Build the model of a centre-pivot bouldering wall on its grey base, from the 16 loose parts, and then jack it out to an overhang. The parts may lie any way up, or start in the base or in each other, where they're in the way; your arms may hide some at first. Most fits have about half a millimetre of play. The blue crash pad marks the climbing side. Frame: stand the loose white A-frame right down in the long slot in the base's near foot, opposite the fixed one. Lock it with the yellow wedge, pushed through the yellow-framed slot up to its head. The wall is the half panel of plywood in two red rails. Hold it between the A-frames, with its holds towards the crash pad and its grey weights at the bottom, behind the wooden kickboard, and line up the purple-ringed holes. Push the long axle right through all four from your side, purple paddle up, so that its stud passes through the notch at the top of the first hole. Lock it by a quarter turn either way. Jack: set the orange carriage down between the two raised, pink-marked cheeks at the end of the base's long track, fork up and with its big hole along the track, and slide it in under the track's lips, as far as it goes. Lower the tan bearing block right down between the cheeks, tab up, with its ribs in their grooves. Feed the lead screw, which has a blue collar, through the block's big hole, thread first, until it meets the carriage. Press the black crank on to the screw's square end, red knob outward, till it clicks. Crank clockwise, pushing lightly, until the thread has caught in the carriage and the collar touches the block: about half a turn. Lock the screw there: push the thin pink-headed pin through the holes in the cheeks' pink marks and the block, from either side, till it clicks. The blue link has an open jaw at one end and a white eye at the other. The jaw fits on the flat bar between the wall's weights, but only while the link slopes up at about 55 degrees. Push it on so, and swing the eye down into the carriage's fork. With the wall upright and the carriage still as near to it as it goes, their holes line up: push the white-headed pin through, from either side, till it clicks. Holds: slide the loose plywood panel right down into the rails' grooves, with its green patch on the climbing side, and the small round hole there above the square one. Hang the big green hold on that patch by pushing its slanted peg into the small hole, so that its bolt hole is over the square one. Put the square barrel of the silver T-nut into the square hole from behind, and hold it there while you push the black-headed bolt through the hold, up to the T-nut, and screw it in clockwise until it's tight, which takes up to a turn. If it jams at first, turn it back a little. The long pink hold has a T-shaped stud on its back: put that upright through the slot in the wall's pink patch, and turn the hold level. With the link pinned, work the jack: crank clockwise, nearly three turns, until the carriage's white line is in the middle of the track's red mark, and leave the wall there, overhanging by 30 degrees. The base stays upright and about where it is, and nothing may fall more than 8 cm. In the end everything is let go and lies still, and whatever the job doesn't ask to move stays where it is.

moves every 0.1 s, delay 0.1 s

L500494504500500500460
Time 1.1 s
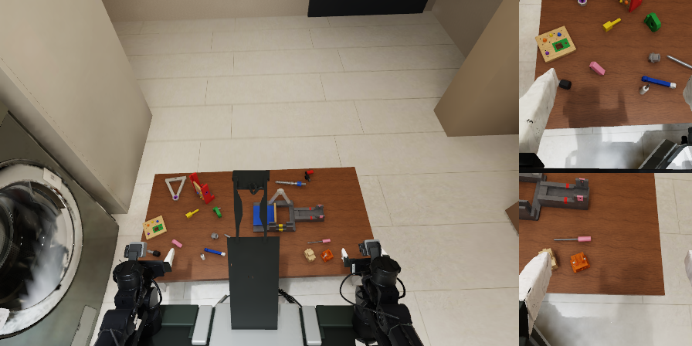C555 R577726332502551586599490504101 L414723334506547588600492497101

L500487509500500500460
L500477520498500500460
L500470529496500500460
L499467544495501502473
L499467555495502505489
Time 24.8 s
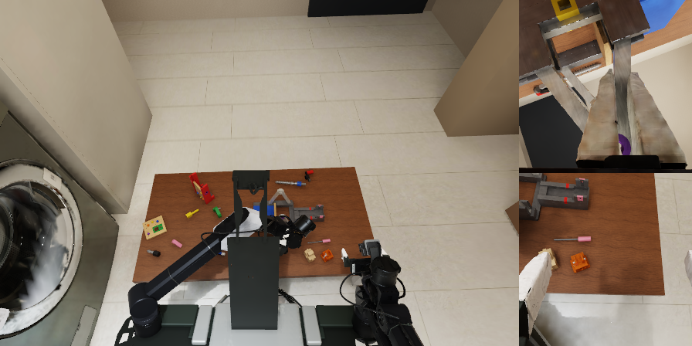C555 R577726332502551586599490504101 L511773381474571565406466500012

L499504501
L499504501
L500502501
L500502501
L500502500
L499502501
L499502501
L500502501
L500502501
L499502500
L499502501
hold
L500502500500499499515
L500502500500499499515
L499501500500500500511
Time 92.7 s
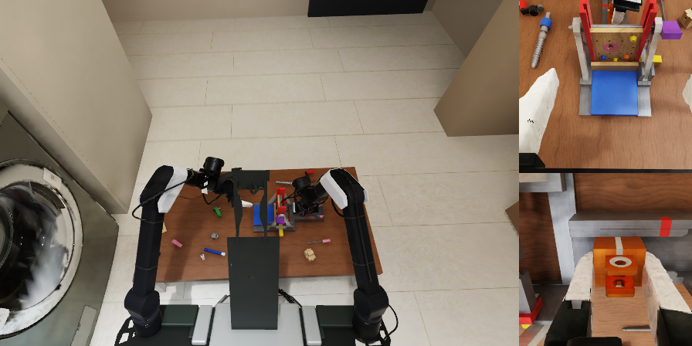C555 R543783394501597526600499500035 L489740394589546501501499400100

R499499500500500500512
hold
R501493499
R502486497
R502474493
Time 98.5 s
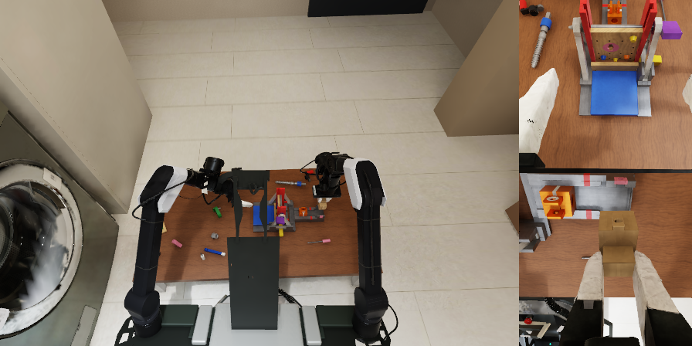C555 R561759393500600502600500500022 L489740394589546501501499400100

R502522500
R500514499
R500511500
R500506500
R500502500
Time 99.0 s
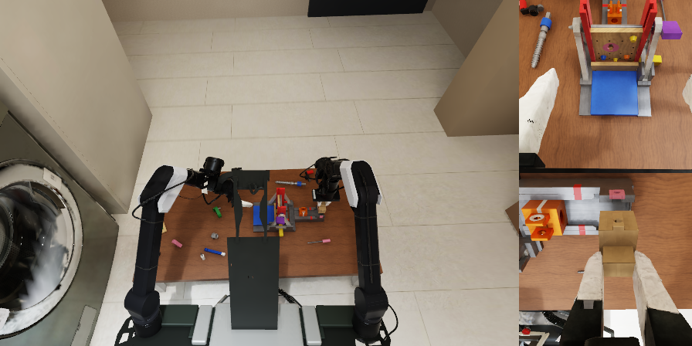C555 R561766393500600501600500500022 L489740394589546501501499400100

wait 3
R500501501
R500503502
R500505501
R500506500
R500505501
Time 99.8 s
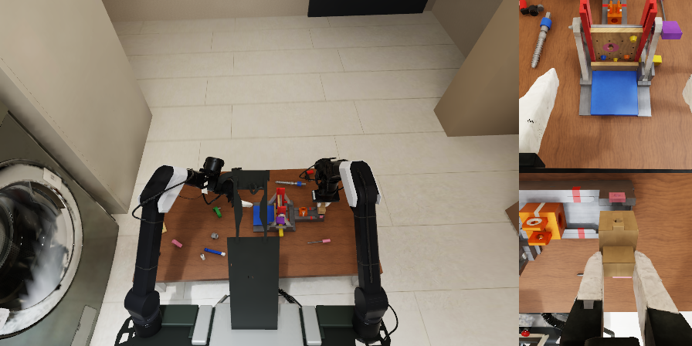C555 R561768394500600502600500500022 L489740394589546501501499400100

R500504501
R500504500
R500504500
R501505499
R501507499
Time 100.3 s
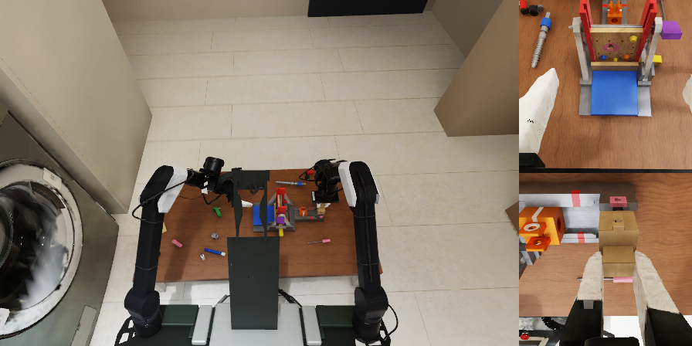C555 R561770393500600502600500500022 L489740394589546501501499400100

R501505500
R500502500
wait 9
R500500500499501500490
R500500501498501500490
R500500502
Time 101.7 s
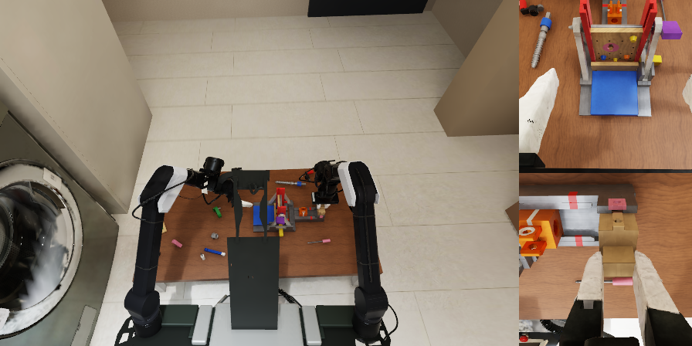C555 R561771393500600500600500500022 L489740394589546501501499400100

R500501502
hold
hold
R500500501499501501490
R500501501
R500502502
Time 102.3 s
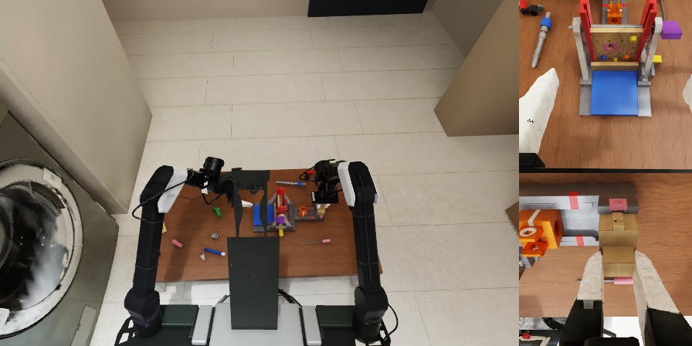C555 R561771393499600499600501499022 L489740394589546501501499400100

R500503501
R500504500
R500505499
R500508499
R500511500
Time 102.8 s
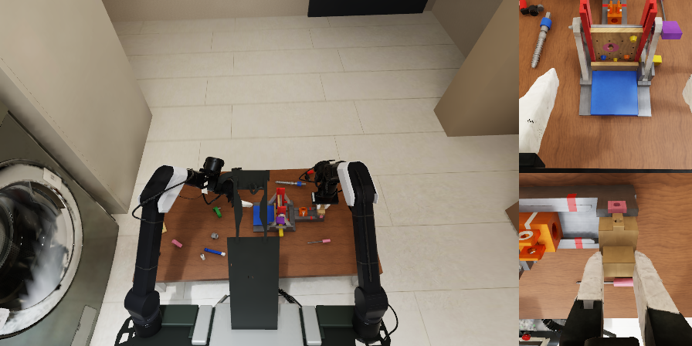C555 R561773393500600499600500498022 L489740394589546501501499400100

R500512500
R500512500
R500509500
R500507500
R500504500
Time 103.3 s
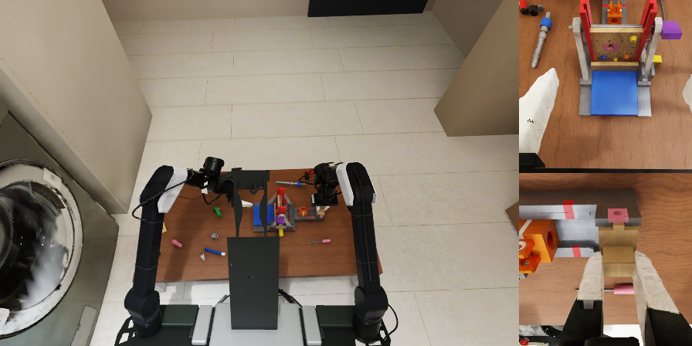C555 R561776393500600499600500498022 L489740394589546501501499400100

R500503500
R500503500
R500502500
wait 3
R499502500
R498502499
R499502499
hold
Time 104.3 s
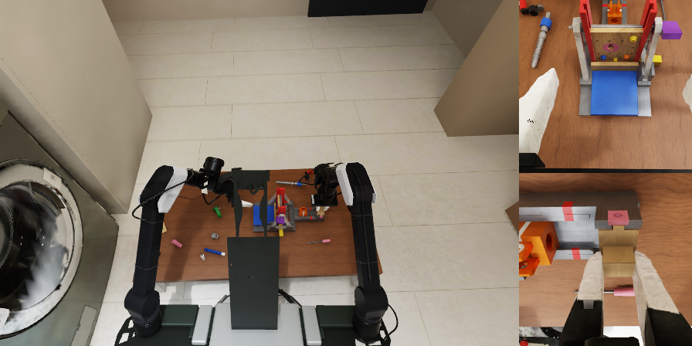C555 R561777393499600499600501498022 L489740394589546501501499400100

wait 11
R499501499499500500515
R499501500499500500515
R499500499499500500512
R499495500
R500485502
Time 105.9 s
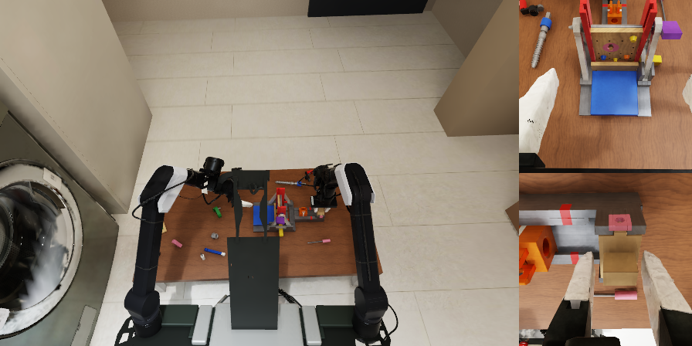C555 R561779393499600499600501498035 L489740394589546501501499400100

R501478503
R500470503
R500466502
R496469510504510501500
R492473519507520502500
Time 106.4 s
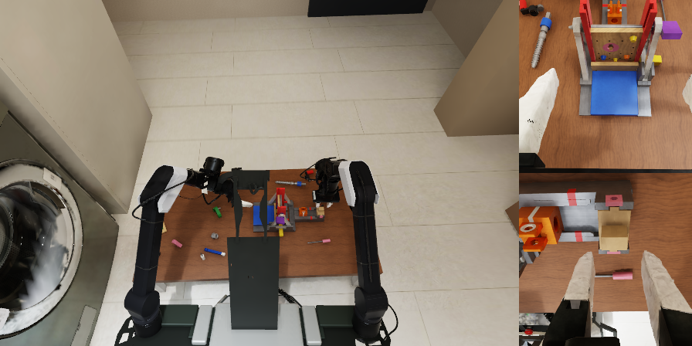C555 R561766395499600500600501491035 L489740394589546501501499400100

R488487526509529504500
R486499530510536505500
R485505532509537507500
R484507530508536509500
R484507530507536511500
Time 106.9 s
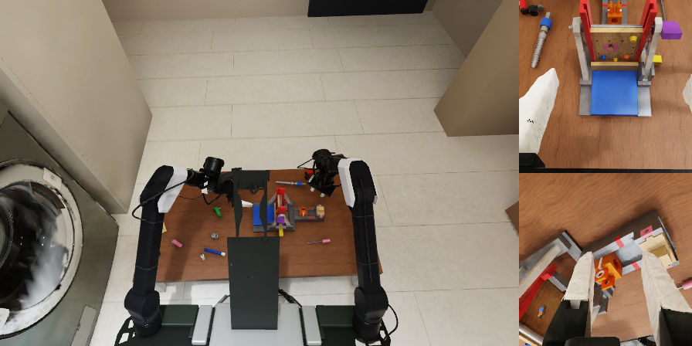C555 R555765409495598518573516433035 L489740394589546501501499400100

R483506529507535512500
R484508530507535514500
R483509529506535515500
R484512527504532515500
R483514525504528515500
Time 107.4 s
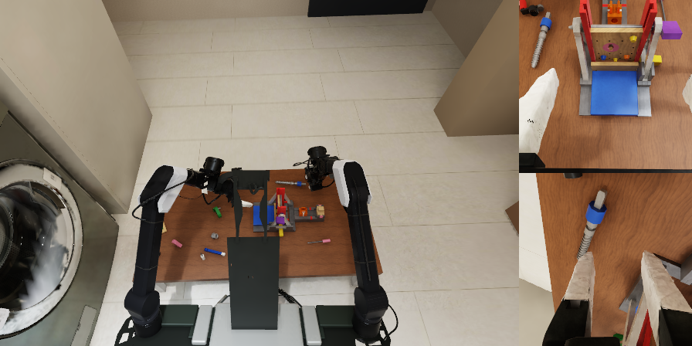C555 R547768425488593535509536407035 L489740394589546501501499400100

R488522520503518510500
R493528515501510506500
R496525509500505503500
R497519505
R499509502
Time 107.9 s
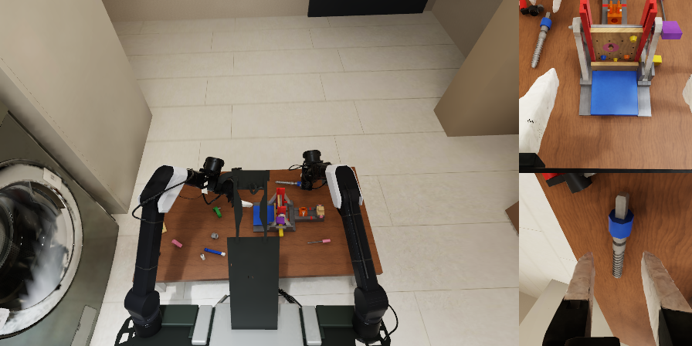C555 R543780431485591539487538408035 L489740394589546501501499400100

R500501502
R500498502
hold
hold
hold
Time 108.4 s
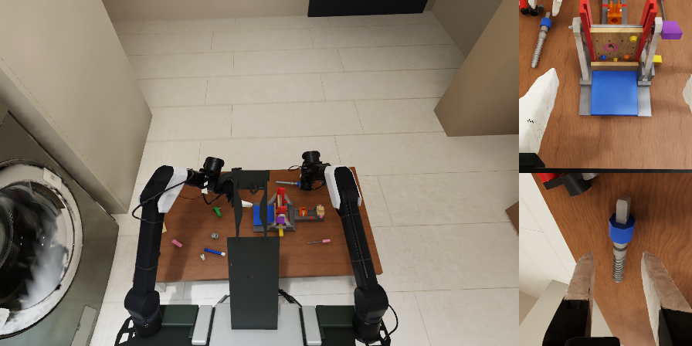C555 R542780432485590541487539409035 L489740394589546501501499400100

hold
R500504502
R499510503
R498518503499499500500
R498524502499498501500
R499521502
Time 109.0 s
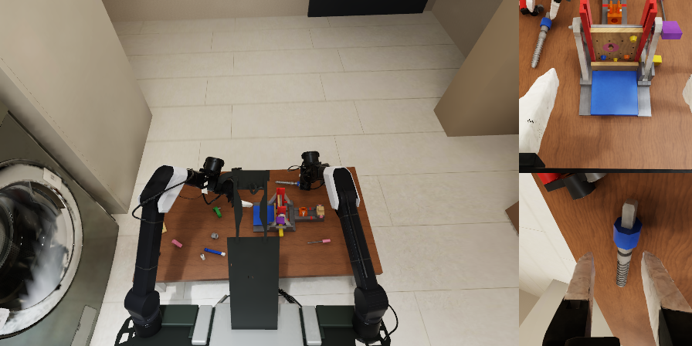C555 R541784434483590541488539409035 L489740394589546501501499400100

R500516503
R498510504
R498507503
R499504502500499500465
R500503500499499500465
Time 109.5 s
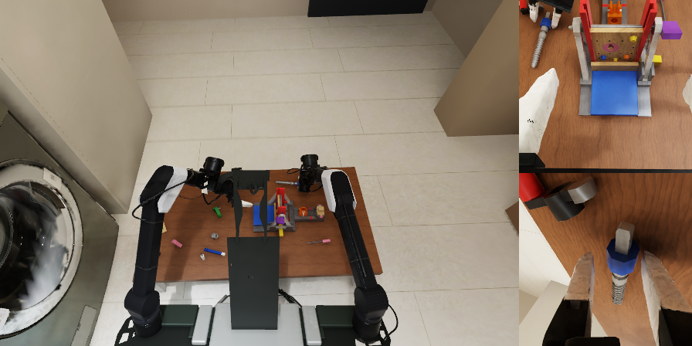C555 R541789436483590541488539409023 L489740394589546501501499400100

R500502499499500499478
R500502499500500499478
R500502499500500500478
R500502498
R500502498
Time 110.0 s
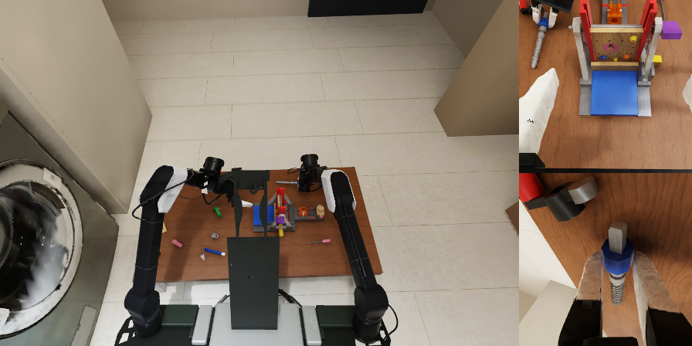C555 R541789436483590541488539409023 L489740394589546501501499400100

R500502498
hold
hold
hold
hold
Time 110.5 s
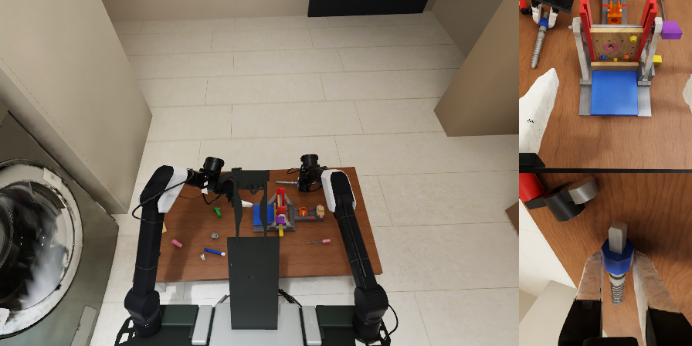C555 R541789436483590541488540409023 L489740394589546501501499400100

R500502499499500500514
R500502499499500500505
hold
R500499502
R500498502501500500473
R500498501501500500473
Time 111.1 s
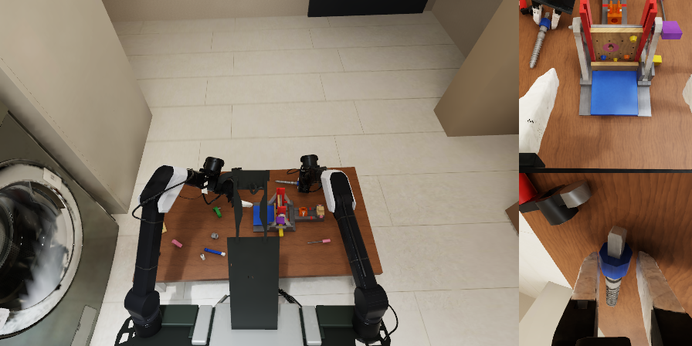C555 R541790435483590540488539409023 L489740394589546501501499400100

R500499500500500500478
R500499501500500500478
R500499501500500500478
hold
hold
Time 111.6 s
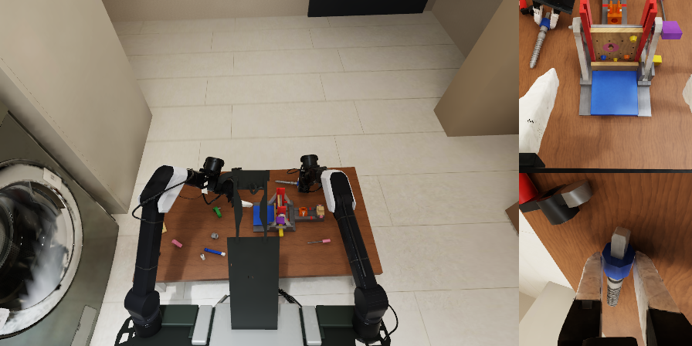C555 R541790435483590540488538408023 L489740394589546501501499400100

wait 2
R499493500
R499486499
R507476498
R515468500500499500490
R538478495499497500490
R560494490499496499490
R575507480497497498490
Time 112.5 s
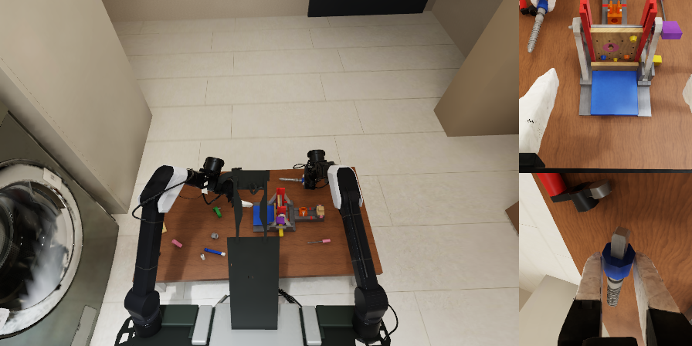C555 R553781433481590538493537408023 L489740394589546501501499400100

R574511473497497500490
R571508466498497501490
R570502463500498500490
R565497457501498501490
R561496452502498502490
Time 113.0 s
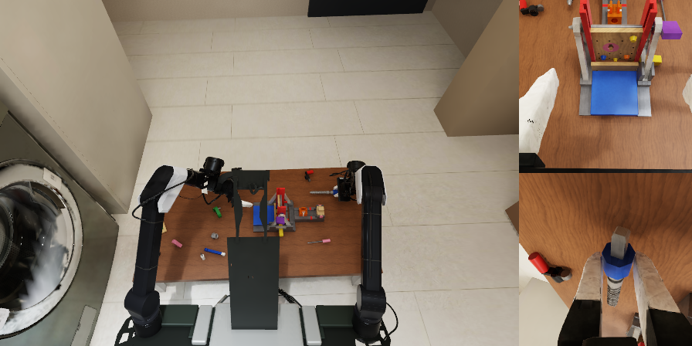C555 R586785415476591535500536407023 L489740394589546501501499400100

R552494449503500501490
R544493447503500501490
R517494459503500501490
R496497472502501501490
R481498486
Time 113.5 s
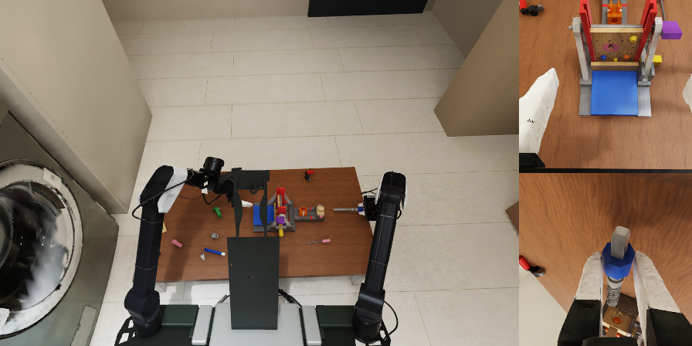C555 R601783394474588540501541409023 L489740394589546501501499400100

R480499494
R483498499
R485498500
R492498500
R496498501
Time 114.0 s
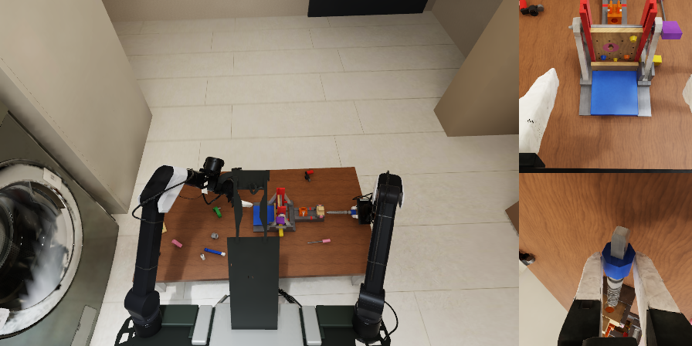C555 R594783393473588539501541409023 L489740394589546501501499400100

hold
hold
hold
hold
hold
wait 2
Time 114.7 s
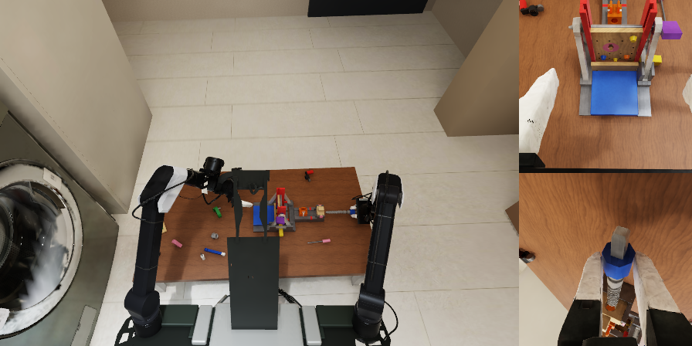C555 R594782393473588540501542409023 L489740394589546501501499400100

hold
R499500500
R497500500
R496500500
R495501501
R495501501
R495500500
R495500499
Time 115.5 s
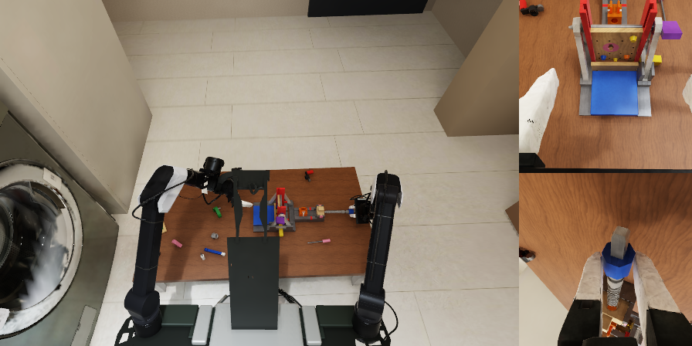C555 R592783394473588540501542409023 L489740394589546501501499400100

R495500500
R494500500
R492500500
R491500500
R490500500
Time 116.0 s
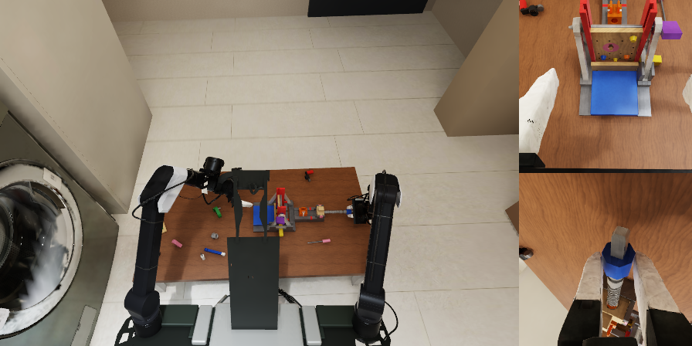C555 R589783394473588540501542409023 L489740394589546501501499400100

R490500499
R491500499
R495501499
R498501500
hold
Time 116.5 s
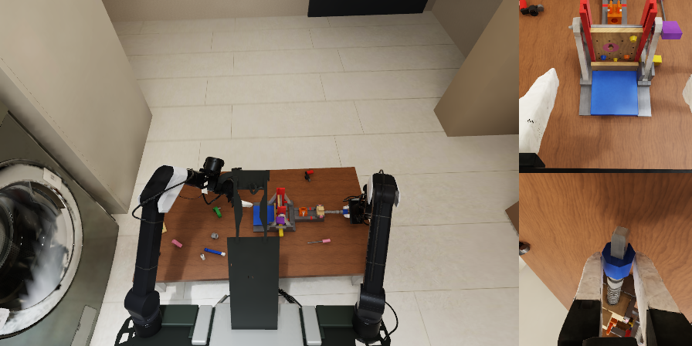C555 R586783394473588540501542409023 L489740394589546501501499400100

hold
R493500500
R487500500
R480500500
R477500500
R478500500
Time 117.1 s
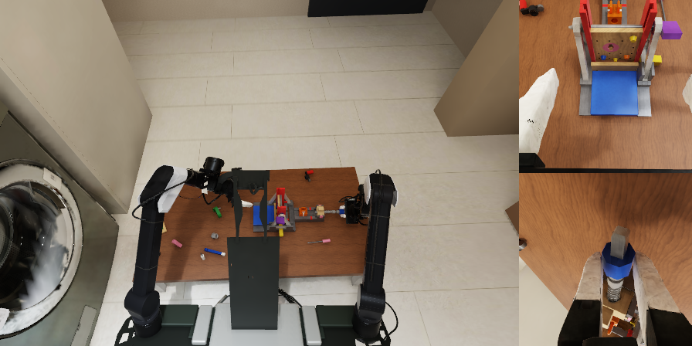C555 R580783394473588540500541409023 L489740394589546501501499400100

R481500500
R490500499
R496500499
hold
hold
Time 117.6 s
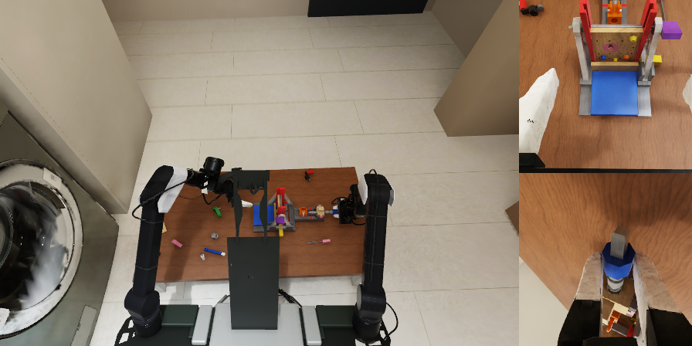C555 R575783394473588540501542409023 L489740394589546501501499400100

hold
R496500500
R491500500
R488500500
R486500500
R486500500500500499490
R485499499500501499490
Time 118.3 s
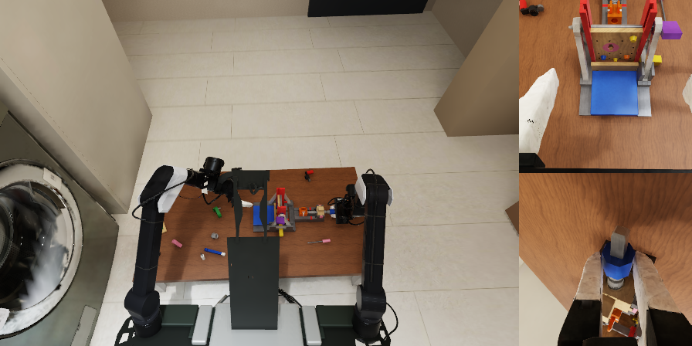C555 R572782394475588540500541409023 L489740394589546501501499400100

R483499500
R482500500
R491500500
R495500499
R497500499
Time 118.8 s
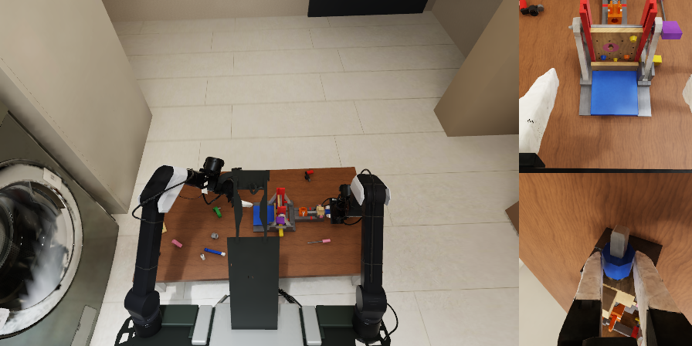C555 R567783394476588540500541409023 L489740394589546501501499400100

R497500499
R498500499
R498500499
R498500500
R498500500
R498500500
hold
R499500500500500500516
R499500500500500500516
R500500500500500500513
R504500500
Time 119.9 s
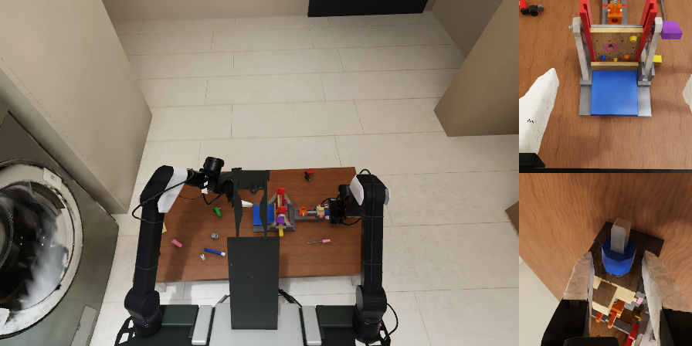C555 R566782394474588540501542409038 L489740394589546501501499400100

R507495497
R509489494
R510480491
R510474488
R507472499504492495500
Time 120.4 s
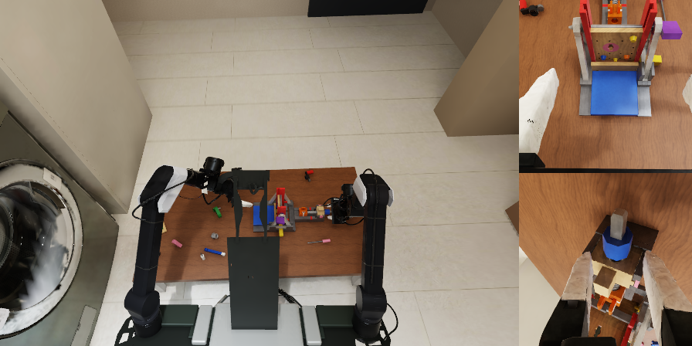C555 R568775391474588540500542409038 L489740394589546501501499400100

R505474511508485490500
R500485526513478486500
R497494534516472483500
R492501536515471482500
R491504536515471481500
